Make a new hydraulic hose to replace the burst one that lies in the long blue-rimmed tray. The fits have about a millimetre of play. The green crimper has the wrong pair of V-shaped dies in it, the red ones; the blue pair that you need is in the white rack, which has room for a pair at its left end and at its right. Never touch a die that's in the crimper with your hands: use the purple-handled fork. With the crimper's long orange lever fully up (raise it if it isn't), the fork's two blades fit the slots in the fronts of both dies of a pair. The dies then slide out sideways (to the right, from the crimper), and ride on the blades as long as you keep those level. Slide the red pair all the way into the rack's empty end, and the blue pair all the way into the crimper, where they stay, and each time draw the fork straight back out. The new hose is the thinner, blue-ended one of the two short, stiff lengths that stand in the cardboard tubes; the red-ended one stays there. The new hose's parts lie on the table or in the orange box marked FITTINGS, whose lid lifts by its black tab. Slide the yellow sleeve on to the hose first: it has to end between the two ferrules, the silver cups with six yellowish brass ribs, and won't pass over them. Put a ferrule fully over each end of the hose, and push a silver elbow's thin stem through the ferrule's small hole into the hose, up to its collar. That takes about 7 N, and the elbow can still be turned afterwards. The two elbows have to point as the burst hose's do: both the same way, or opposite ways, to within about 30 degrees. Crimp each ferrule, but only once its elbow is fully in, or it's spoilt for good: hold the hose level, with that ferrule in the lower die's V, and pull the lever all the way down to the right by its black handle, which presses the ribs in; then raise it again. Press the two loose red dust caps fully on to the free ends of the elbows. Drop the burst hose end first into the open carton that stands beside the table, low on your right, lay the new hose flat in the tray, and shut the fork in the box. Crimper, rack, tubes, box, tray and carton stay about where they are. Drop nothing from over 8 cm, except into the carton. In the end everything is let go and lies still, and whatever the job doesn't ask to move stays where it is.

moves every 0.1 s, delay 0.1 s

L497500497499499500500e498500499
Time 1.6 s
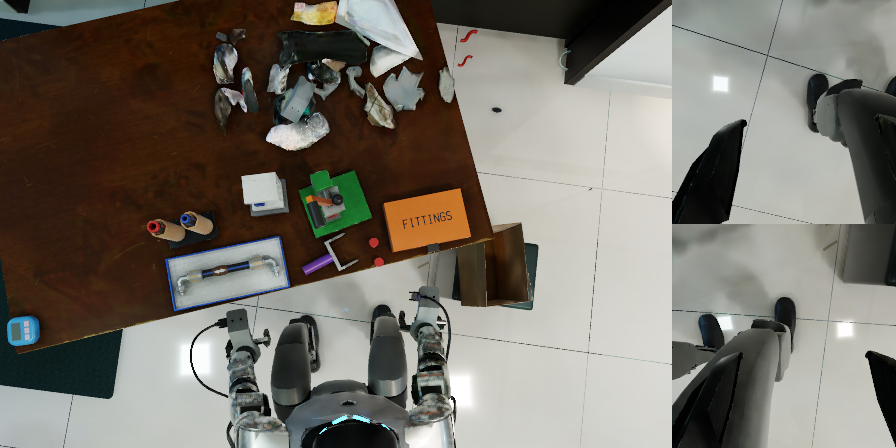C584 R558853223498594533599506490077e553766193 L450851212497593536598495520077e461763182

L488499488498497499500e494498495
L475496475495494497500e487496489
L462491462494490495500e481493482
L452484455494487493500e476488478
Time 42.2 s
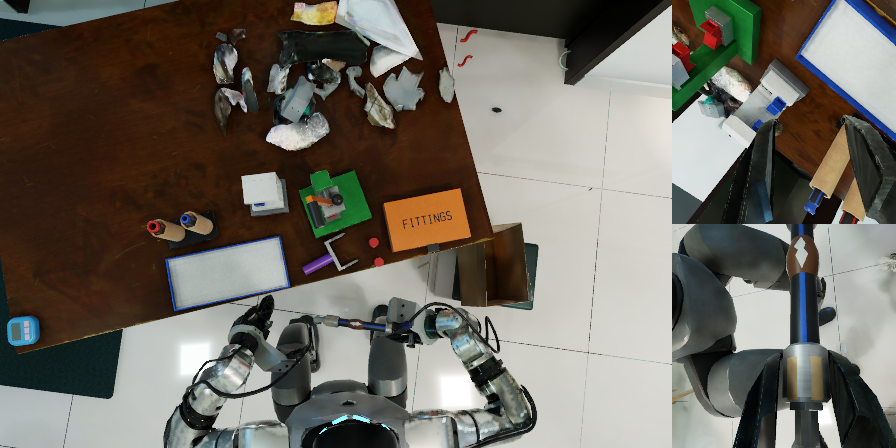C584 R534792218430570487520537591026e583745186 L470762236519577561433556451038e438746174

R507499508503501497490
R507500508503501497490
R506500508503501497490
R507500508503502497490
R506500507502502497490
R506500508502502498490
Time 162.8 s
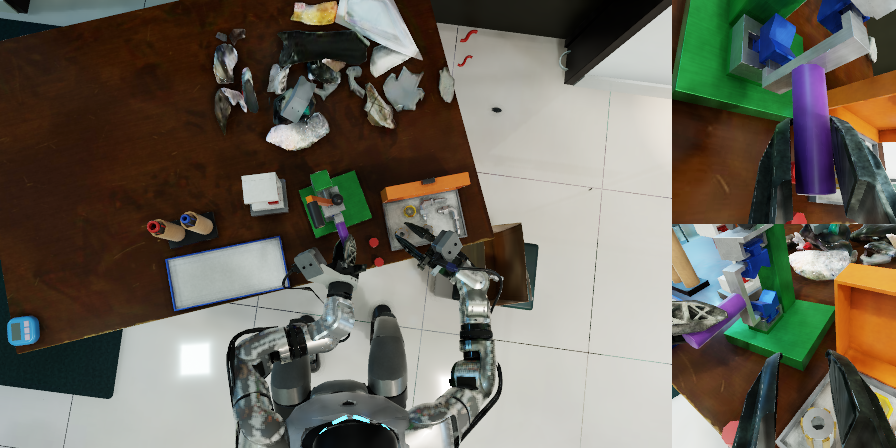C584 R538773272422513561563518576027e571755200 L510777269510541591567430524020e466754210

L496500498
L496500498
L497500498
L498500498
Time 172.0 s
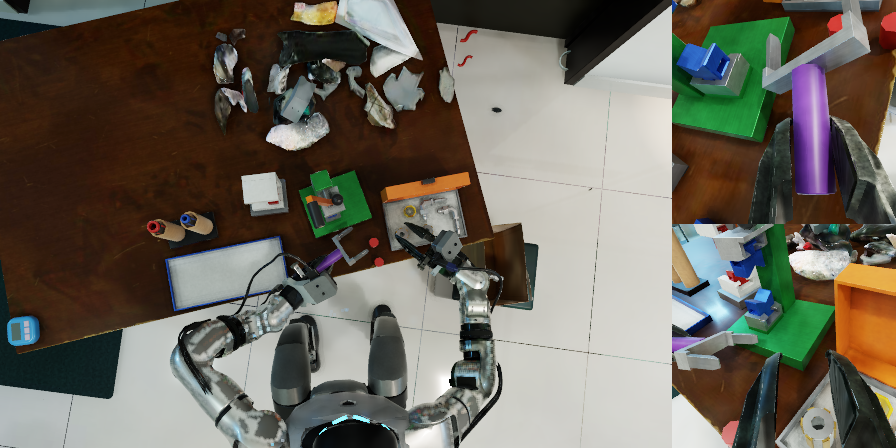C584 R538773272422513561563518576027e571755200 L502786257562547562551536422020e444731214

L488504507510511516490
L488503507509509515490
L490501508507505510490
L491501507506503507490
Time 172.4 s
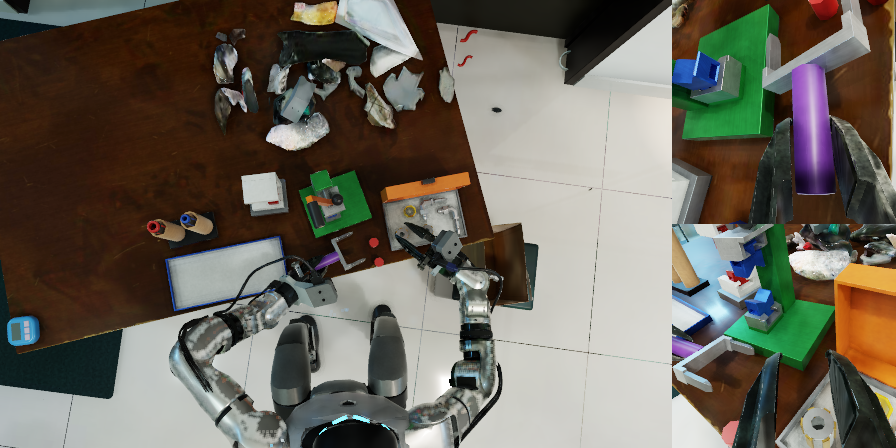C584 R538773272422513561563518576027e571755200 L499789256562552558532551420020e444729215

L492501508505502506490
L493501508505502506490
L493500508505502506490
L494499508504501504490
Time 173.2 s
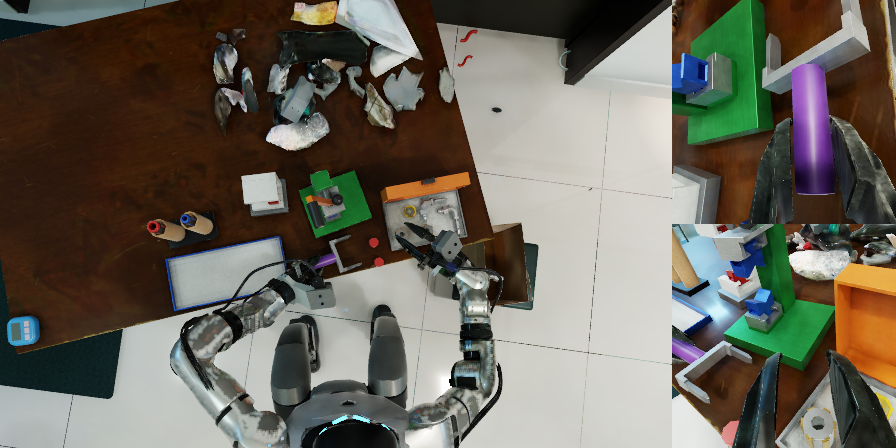C584 R538773272422513561563518576027e571755200 L498791256562555556521557421020e445728216

L495500508502498500490
L496500507
L496500507502498500490
L496500507502497500490
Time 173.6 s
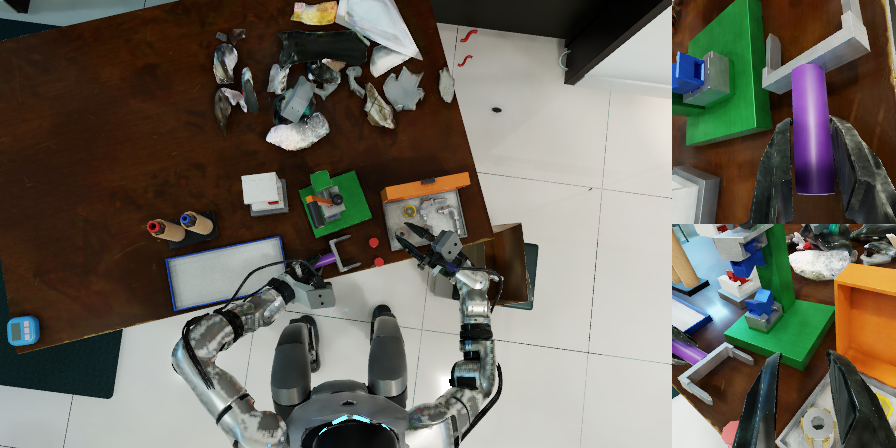C584 R538773272422513561563518576027e571755200 L498793257562555556520558421020e446729216

L496500508502497500490
L496500508502497500490
L495501508
L495500508
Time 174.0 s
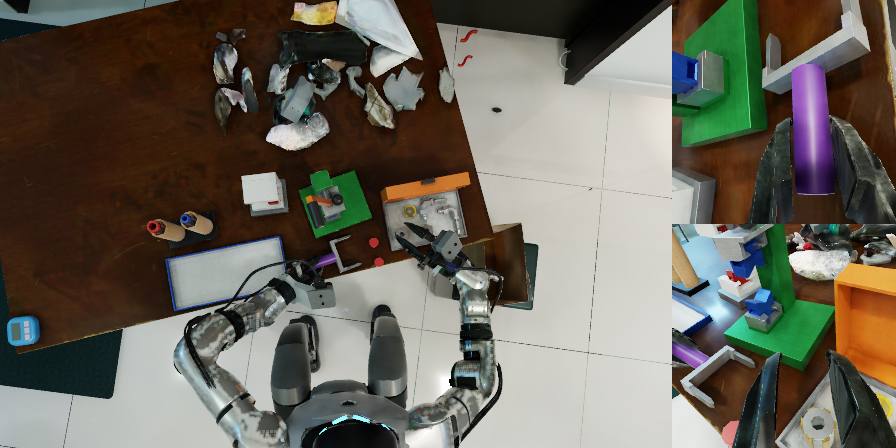C584 R538773272422513561563518576027e571755200 L498794257561556556520558421020e446730216

L496498507
L496497508
L496497507
L496497507
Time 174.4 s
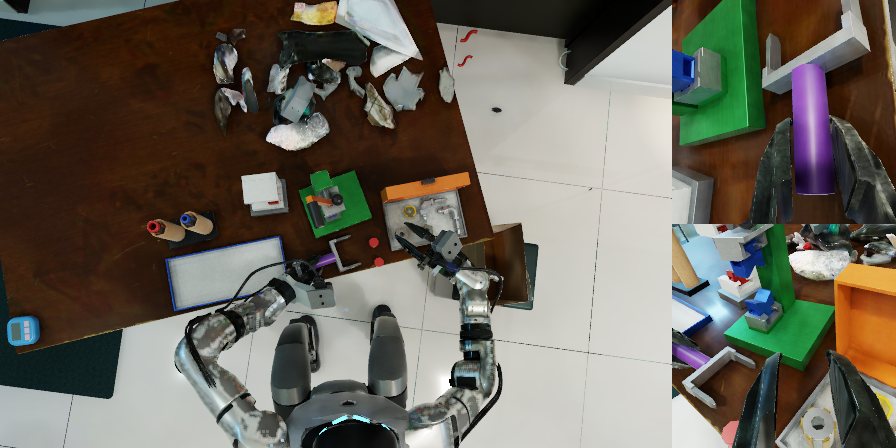C584 R538773272422513561563518576027e571755200 L498794257561555556520558421020e446731216

L496497507
L496497507
L496497507
L496497507
L496496507
L497497506
L498497504
L499497504
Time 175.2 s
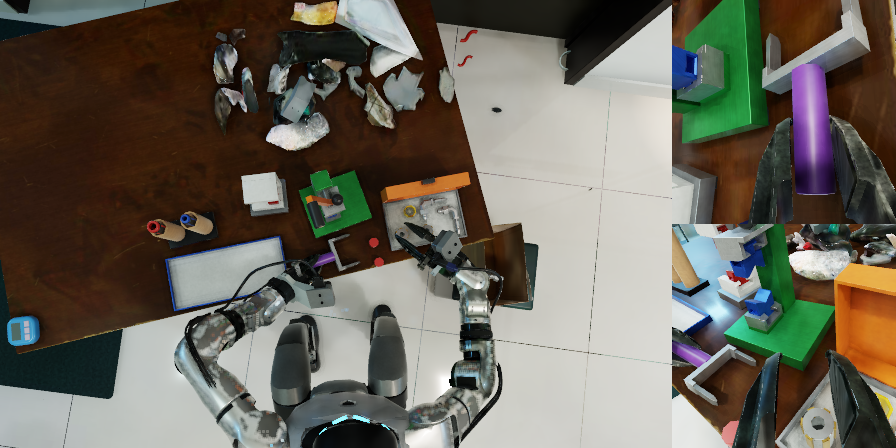C584 R538773272422513561563518576027e571755200 L497794257561555557520559422020e446731216

L499497504
L499497504
L499498504
L499497504
L499497504
L499498503
L499497503
L499497504
L499498503
L499498504501499500515
L499498504501499500515
L499498504501499500512
L499498503
L499498503
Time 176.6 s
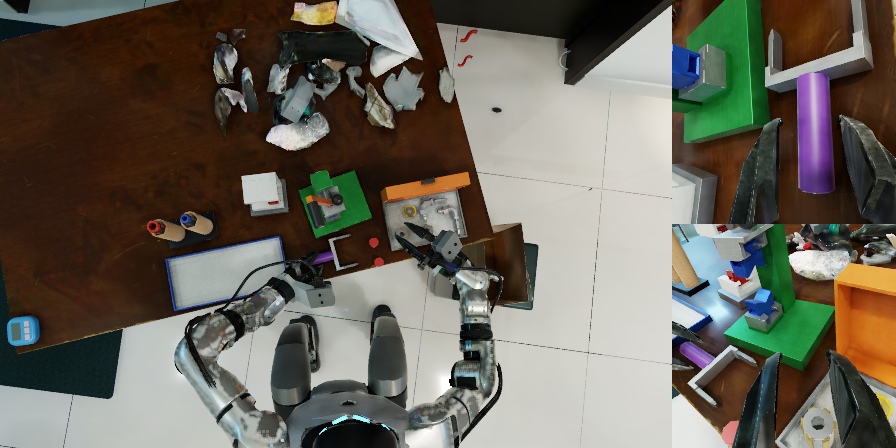C584 R538773272422513561563518576027e571755200 L497794258561555558521559422033e446731216

L499498503
L499498502
L499498502
L499499502
L499499503
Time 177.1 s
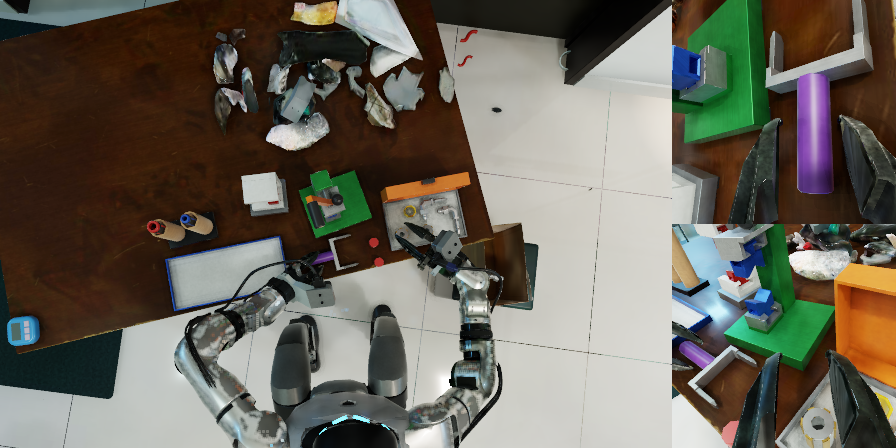C584 R538773272422513561563518576027e571755200 L497794257561554558521559422033e446731216

L499499503
L499499503
L498499503
L498499503
L499499503
L498497500e498497499
L495492494499500500500e492492495
L492485486e486486491
L493478480e482481487
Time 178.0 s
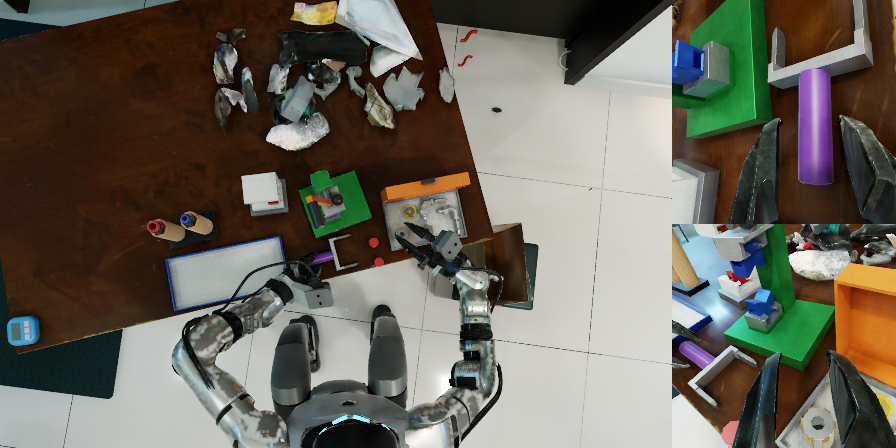C584 R538773272422513561563518576027e571755200 L495793256560555558522559422033e444729215

L497475477e482480485
L500476478e485483485
L502482485e490488489
L503490492e496494495
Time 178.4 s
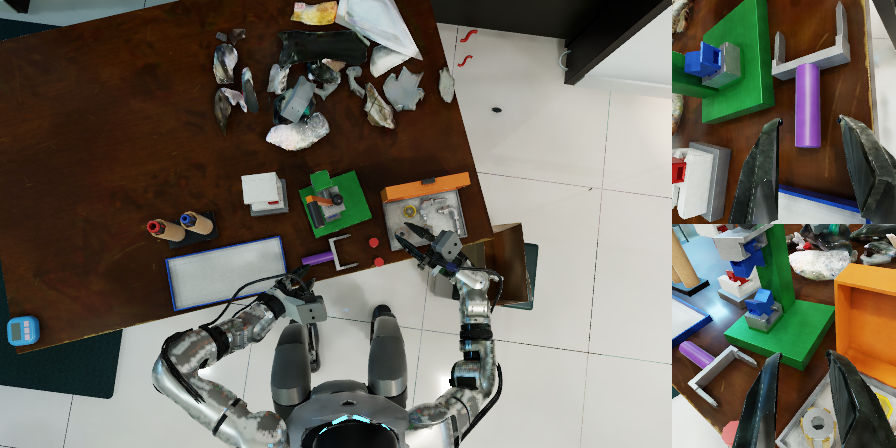C584 R538773272422513561563518576027e571755200 L493785250560555558522558422033e439723210

L502496497
hold
hold
hold
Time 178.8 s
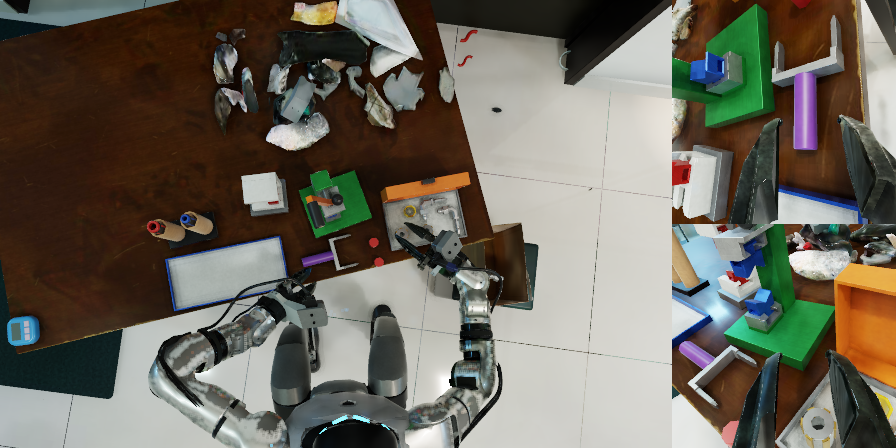C584 R538773272422513561563518576027e571755200 L493783248561555557521559422033e438722209

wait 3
L500500501e500501500
L501499503501499499500e500501500
L502497506501498499500e500503500
L503496509501496498500e500504499
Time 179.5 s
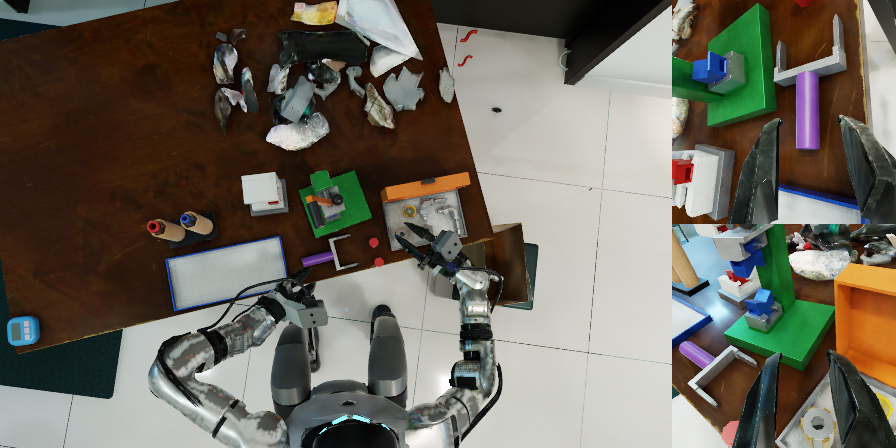C584 R538773272422513561563518576027e571755200 L494783249560554558522559423033e438722209

L504494511501495497500e500506499
L505492513501494496500e500507498
L505490516501493495500e500508498
L504488519501492494500e500509498
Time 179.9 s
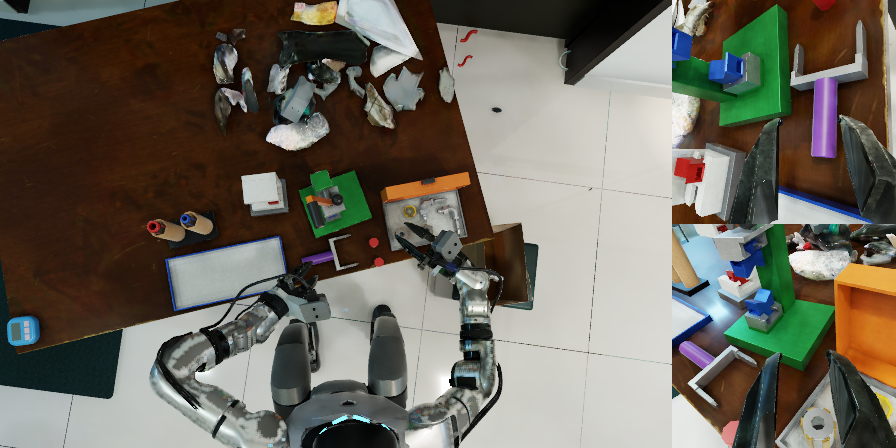C584 R538773272422513561563518576027e571755200 L495781253558551563528560425033e438724208

L503486521501491493500e500509497
L500484524502490493500e500510496
L498482525501488493500e499511495
L495480526501487492500e499511495
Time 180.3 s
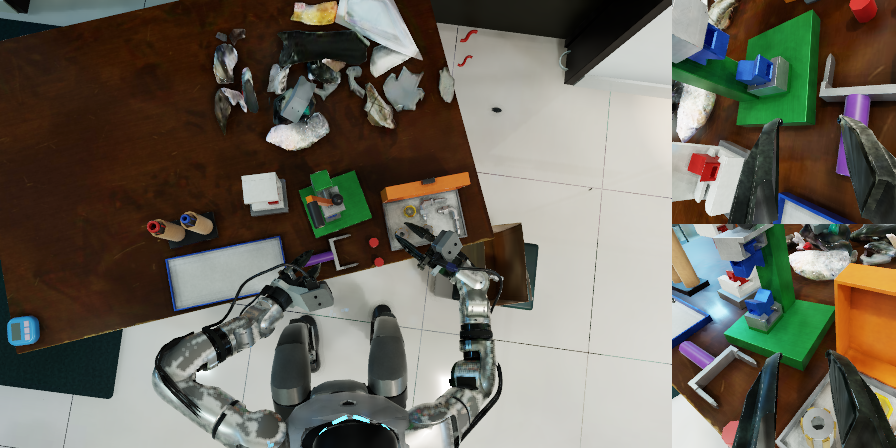C584 R538773272422513561563518576027e571755200 L495776260554546570541558430033e437728207

L491479526500486491500e499511494
L488477526500486490500e499511493
L483478526500484489500e499511492
L479477525500483489500e499511491
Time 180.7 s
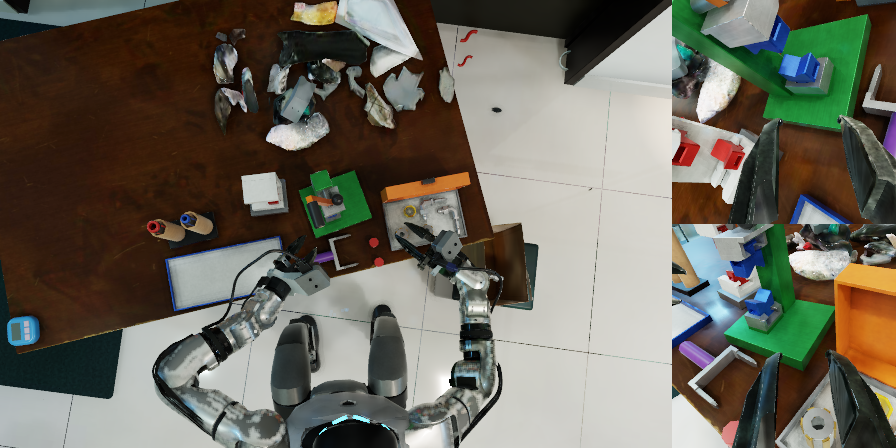C584 R538773272422513561563518576027e571755200 L491771268546542578558552438033e437732204

L475477523499483488500e499511490
L470478520498483488500e498511489
L466478518498483488500e498510488
L463479515498482488500e498510487
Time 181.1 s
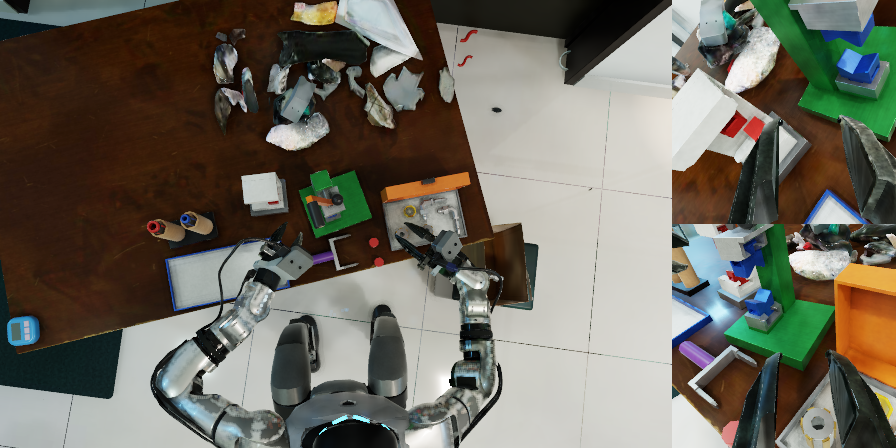C584 R538773272422513561563518576027e571755200 L483766273536540584574543448033e436735201

L460479513498482487500e498509487
L458481509498482487500e498508486
L456483505498483487500e498508485
L455484501498484487500e498507484
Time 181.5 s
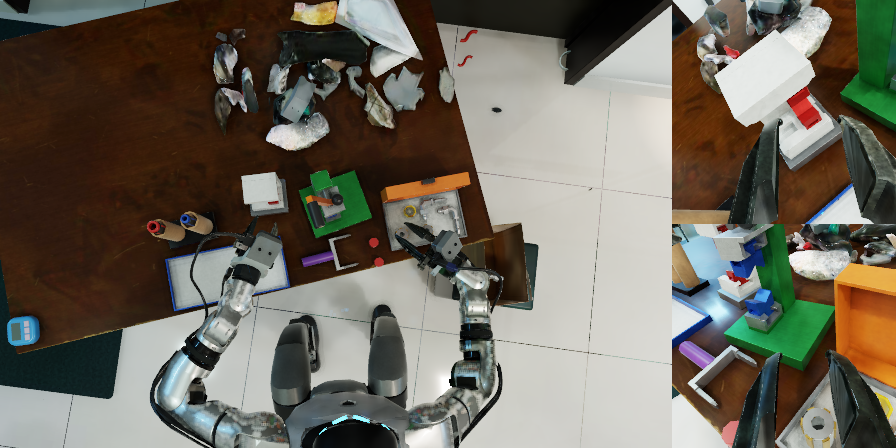C584 R538773272422513561563518576027e571755200 L469761277523540589589529464033e436739196

L455484498499484488500e498506484
L456486495499485489500e499505485
L458487493499486489500e499505485
L459487491499487489500e499504486
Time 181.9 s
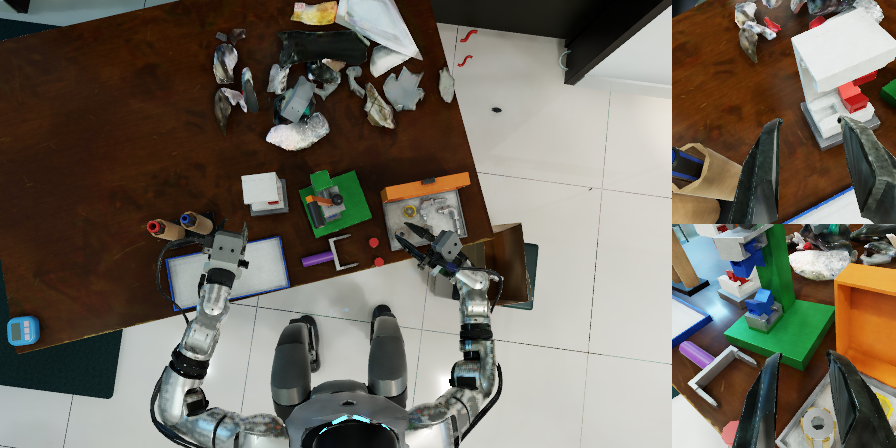C584 R538773272422513561563518576027e571755200 L452758275510541591597515483033e435741189

L462489489500488490500e499503486
L465490488500489491500e499503486
L469491487500490492500e500502488
L473491488500491493500e500501489
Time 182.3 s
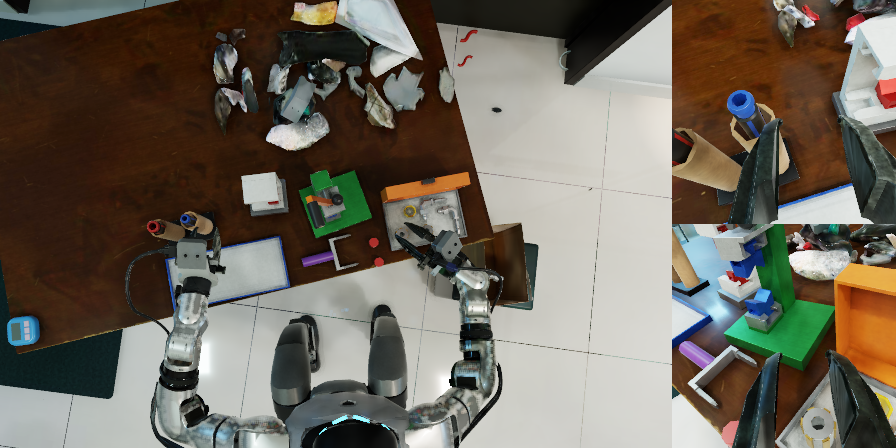C584 R538773272422513561563518576027e571755200 L440755271501541591600504497033e435742185

L477493488500492494500e500501490
L481494490501494495500e500501492
L486496492501496496500e500501493
L491496495501498498500e500500495
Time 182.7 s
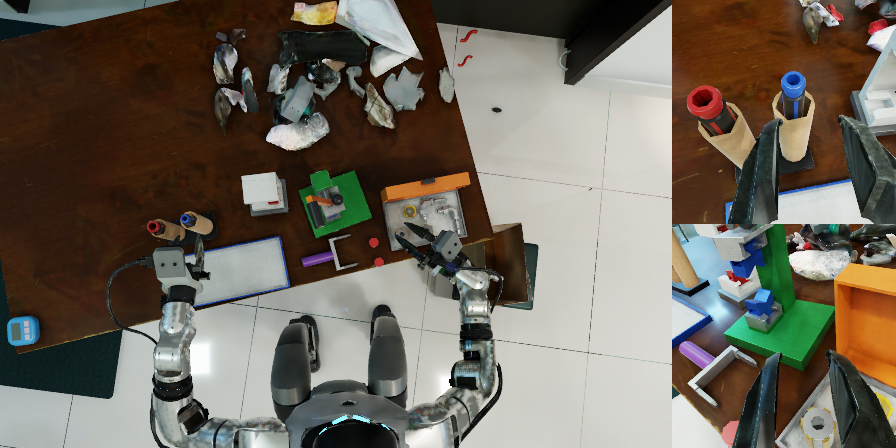C584 R538773272422513561563518576027e571755200 L434754268496541591600499504033e435743182

L495498497e500499498
L497499498
L498500498
L498500498
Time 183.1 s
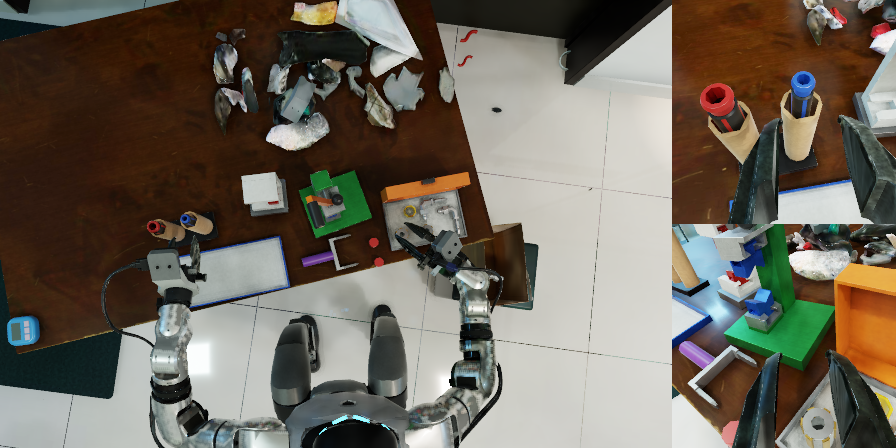C584 R538773272422513561563518576027e571755200 L432753267496541591600498505033e435743182

L498500498
L498500498
L499500498
L499500498
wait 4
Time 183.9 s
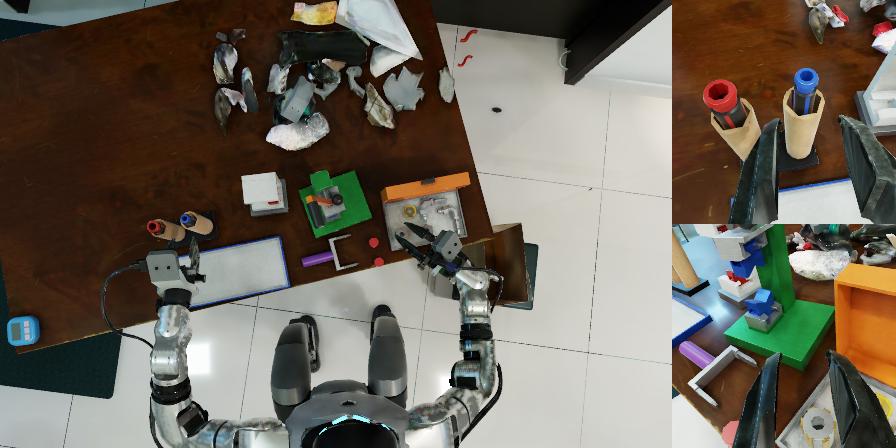C584 R538773272422513561563518576027e571755200 L432754267495541591600498506033e435743181

hold
hold
L500503505
L500507509499500501500
L499510512
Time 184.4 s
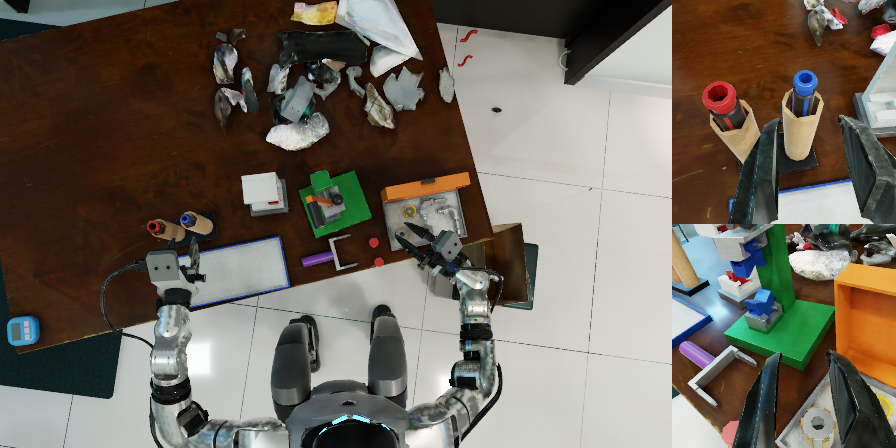C584 R538773272422513561563518576027e571755200 L432754268496540591600497505033e435743182

L498511511
L499510510
L499509509
L500507508500500502500
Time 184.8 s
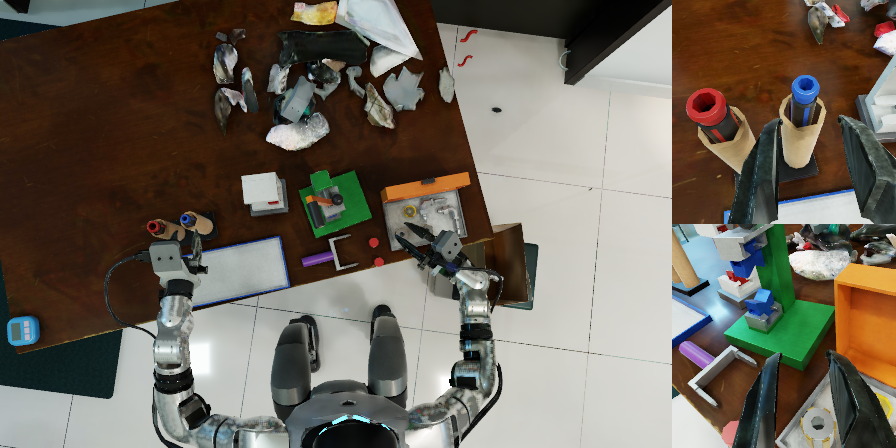C584 R538773272422513561563518576027e571755200 L432757271496541591600498505033e436744185

L499505507
L500504507
L500503508
L500503508
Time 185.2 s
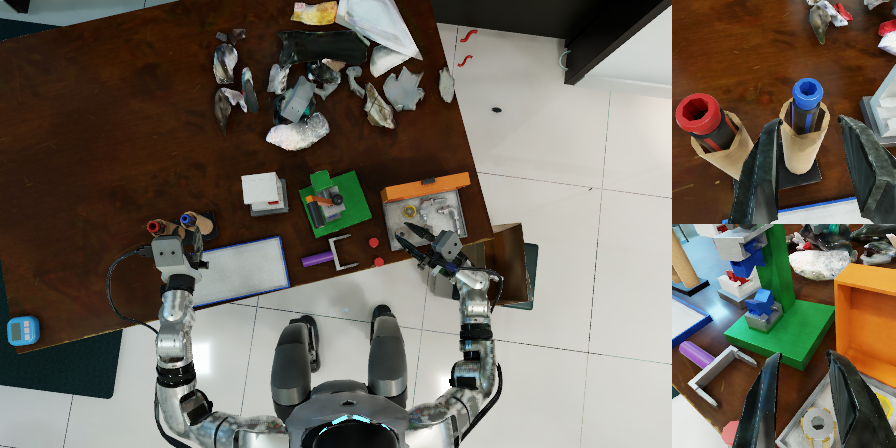C584 R538773272422513561563518576027e571755200 L432759274496541591600498506033e437744187

L500503507
L499503506
L500502506
L500502505
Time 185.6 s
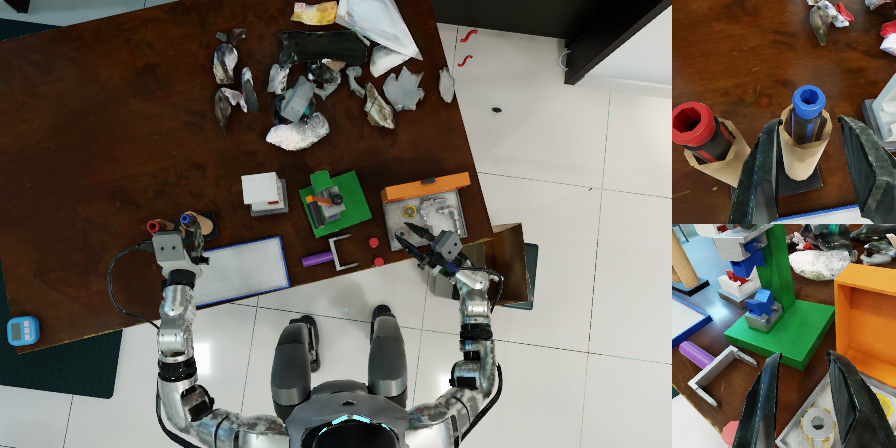C584 R538773272422513561563518576027e571755200 L432760275496542591600499506033e437744189

L500502505
L500501505
L500500505
L501501505
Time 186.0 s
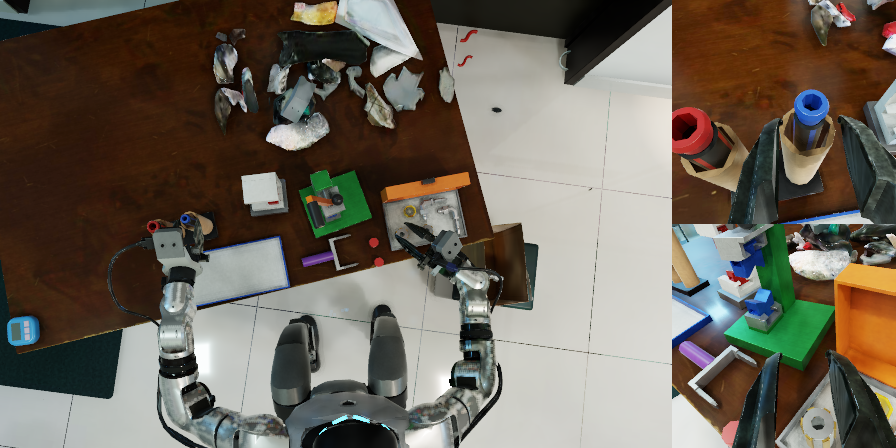C584 R538773272422513561563518576027e571755200 L432760277495542591600499506033e437744190

L501501505
L501501505
L500500505
L501500505
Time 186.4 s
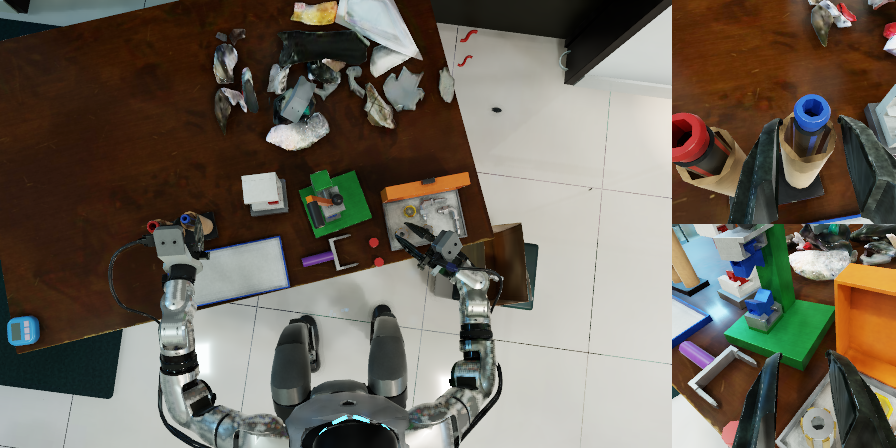C584 R538773272422513561563518576027e571755200 L432761278495542591600498506033e438745191

L501500505
L501501505
L501500504
L501500503
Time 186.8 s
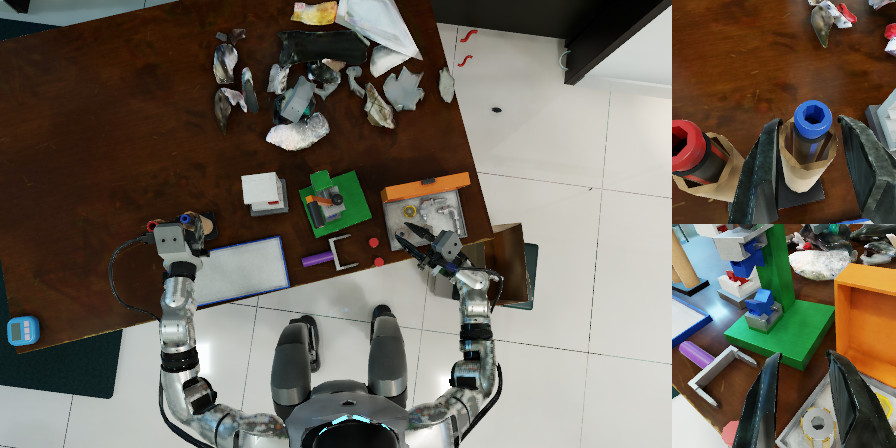C584 R538773272422513561563518576027e571755200 L432762279495542591600498506033e438745192

L501499502
L501498502
L501498502
L501498502
L501498502
L501498502
L501498502
L501498502
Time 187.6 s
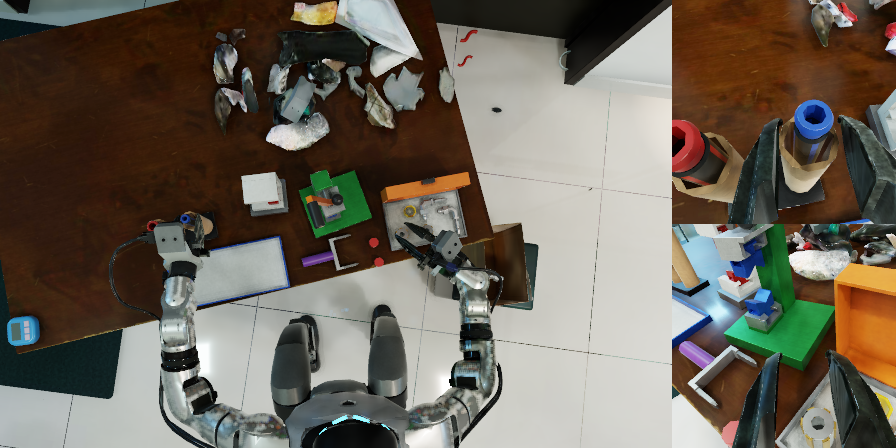C584 R538773272422513561563518576027e571755200 L432762279495542591600499506033e438745192

hold
hold
L500500500500500501467
L500500500500500501467
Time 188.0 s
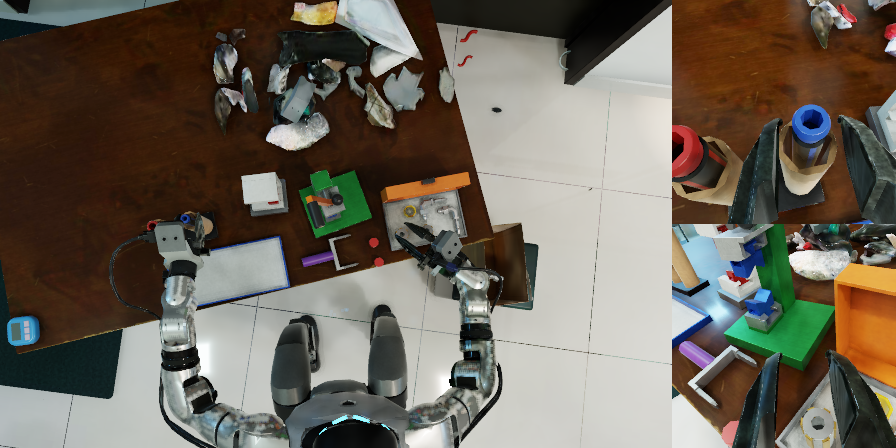C584 R538773272422513561563518576027e571755200 L432762280495542591600499505020e438745192

L500499500500500500481
L501499500500500500484
L500500500500500500484
L501499500500500500484
L501493500
L501487500
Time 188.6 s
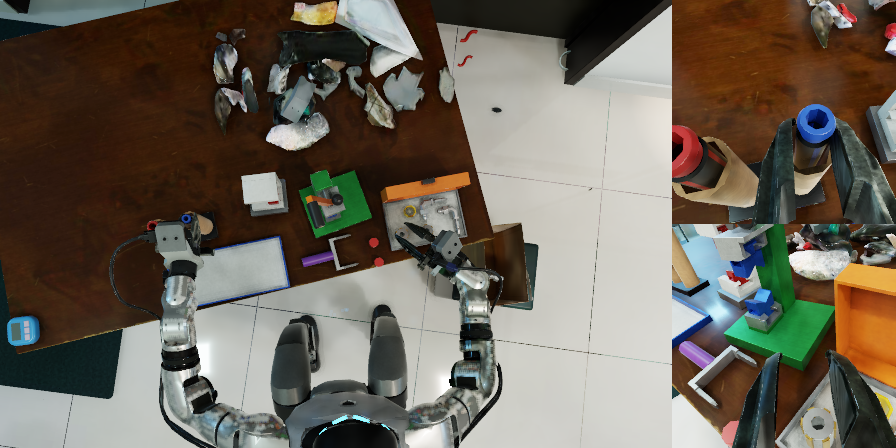C584 R538773272422513561563518576027e571755200 L432761280495542591600500505018e438744193

L500483500
L500481500
L500481500
L501481500
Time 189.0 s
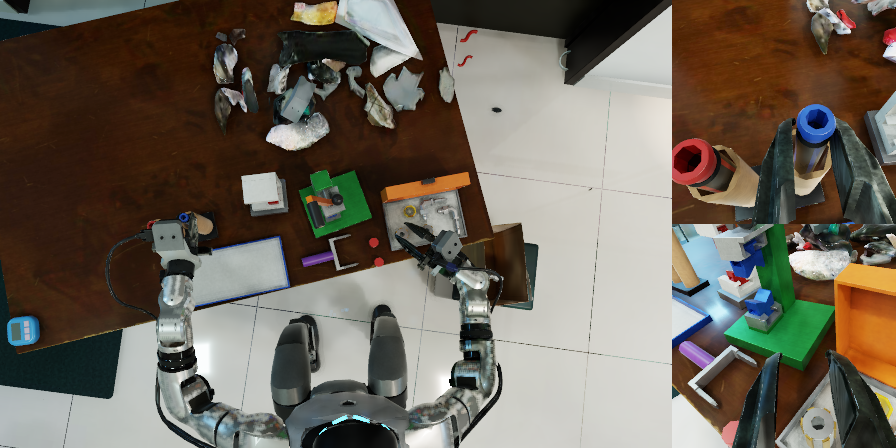C584 R538773272422513561563518576027e571755200 L432756280495542591600501505018e437742194

L500481500
L500483499
L500483499
L501482500
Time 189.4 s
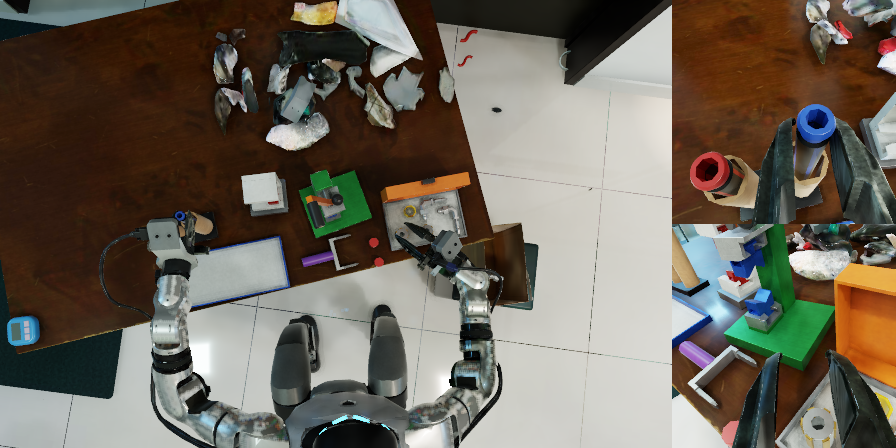C584 R538773272422513561563518576027e571755200 L432750280495542591600500505018e436739195

L500481500
L500481499
L500482499
L500482499
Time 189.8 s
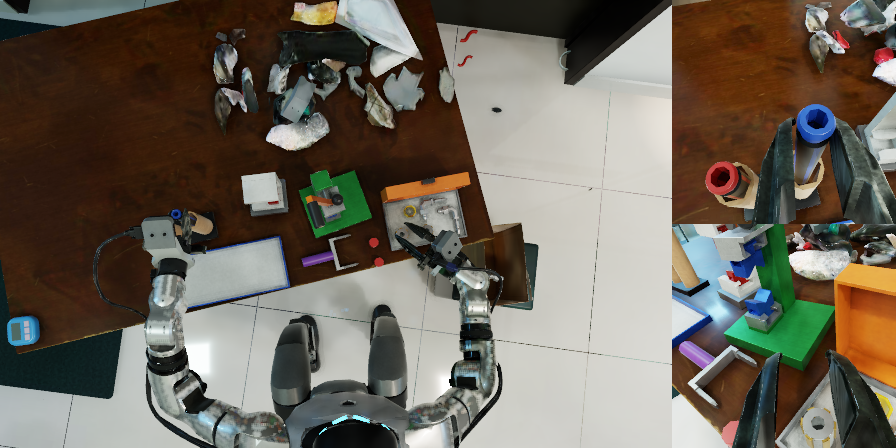C584 R538773272422513561563518576027e571755200 L432744280495542591600500505018e435737196

L500482499
L500484499
L500484499
L499484499
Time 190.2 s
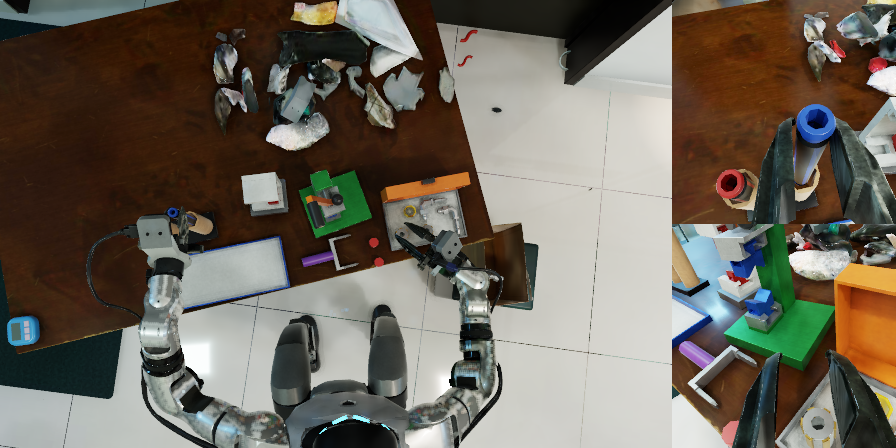C584 R538773272422513561563518576027e571755200 L432739280495542591600501505018e435734198

L498483499
L499483499
L499484499
L499484499
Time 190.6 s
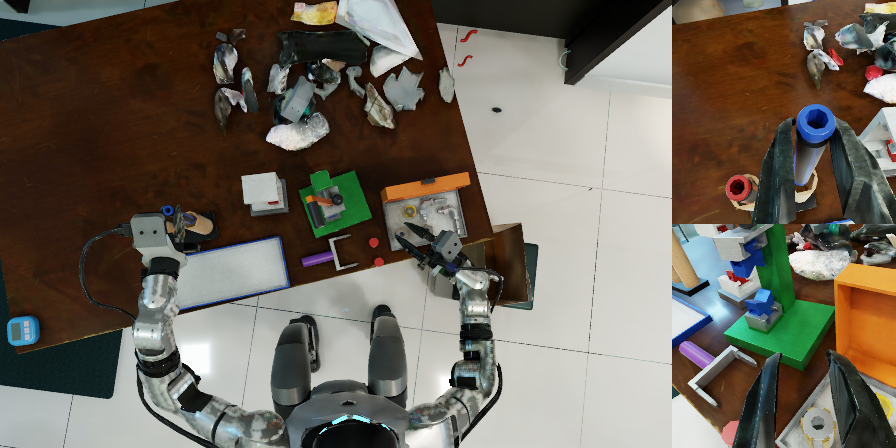C584 R538773272422513561563518576027e571755200 L432732280496541591600501505018e434730200

L499484499
L499486499
L504492497499503499490
L508496496498505499490
